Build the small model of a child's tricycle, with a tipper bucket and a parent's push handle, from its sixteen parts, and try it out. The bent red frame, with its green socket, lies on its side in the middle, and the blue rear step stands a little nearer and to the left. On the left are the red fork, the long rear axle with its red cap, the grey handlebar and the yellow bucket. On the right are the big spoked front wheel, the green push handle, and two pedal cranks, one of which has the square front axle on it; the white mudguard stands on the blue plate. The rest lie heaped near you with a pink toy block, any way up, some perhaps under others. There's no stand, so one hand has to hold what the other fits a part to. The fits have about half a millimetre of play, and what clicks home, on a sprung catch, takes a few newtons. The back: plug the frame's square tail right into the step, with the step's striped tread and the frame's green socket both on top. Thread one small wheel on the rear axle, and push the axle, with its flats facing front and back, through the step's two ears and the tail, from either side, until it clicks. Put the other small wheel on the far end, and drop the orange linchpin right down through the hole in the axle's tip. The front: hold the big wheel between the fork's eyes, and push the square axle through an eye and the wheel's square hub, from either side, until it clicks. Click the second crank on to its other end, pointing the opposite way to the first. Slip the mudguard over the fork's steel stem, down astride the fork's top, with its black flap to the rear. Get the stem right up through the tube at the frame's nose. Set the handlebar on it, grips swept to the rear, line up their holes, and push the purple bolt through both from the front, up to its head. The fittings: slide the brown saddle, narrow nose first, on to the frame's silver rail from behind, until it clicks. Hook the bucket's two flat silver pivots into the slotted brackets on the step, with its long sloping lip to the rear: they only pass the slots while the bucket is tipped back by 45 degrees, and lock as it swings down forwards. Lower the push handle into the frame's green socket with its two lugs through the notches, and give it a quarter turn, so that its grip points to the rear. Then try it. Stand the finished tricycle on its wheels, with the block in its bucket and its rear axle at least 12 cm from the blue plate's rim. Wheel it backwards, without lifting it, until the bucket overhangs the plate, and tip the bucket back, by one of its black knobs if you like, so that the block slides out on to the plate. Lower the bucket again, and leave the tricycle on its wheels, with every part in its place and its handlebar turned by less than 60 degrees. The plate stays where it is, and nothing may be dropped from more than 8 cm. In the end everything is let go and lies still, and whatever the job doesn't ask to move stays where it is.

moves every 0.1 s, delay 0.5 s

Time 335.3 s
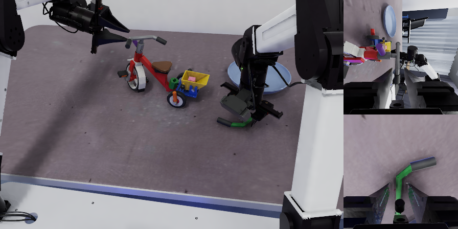C541 R548635397508599510433498575035 L468589432594528480527404494024

R500499500500500500480
R500499500500500500491
R500499500500500500491
R500499500500500500491
hold
hold
